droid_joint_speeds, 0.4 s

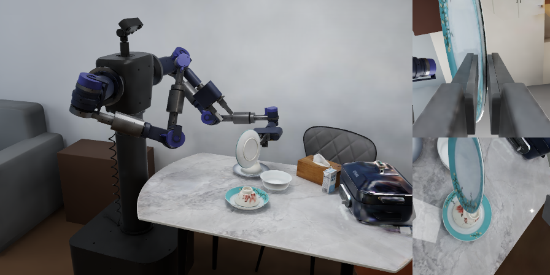R joints 159 -104 -116 -98 -5 128 -18, 468 -14 383, 68 9 -73, 65 -54 53, 90. L joints 39 93 -114 -49 -71 92 -87, 614 106 224, -2 -100 -2, 99 -2 16, 6. Camera 983 -1675 907, -32 88 -34, 94 34 0

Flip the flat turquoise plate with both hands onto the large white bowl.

[-0.02, -0.03, 0.03, -0.01, -0.06, -0.01, -0.05, 0.01, 0.00, 0.00, 0.00, 0.00, 0.00, 0.00, 0.00, 1.00]
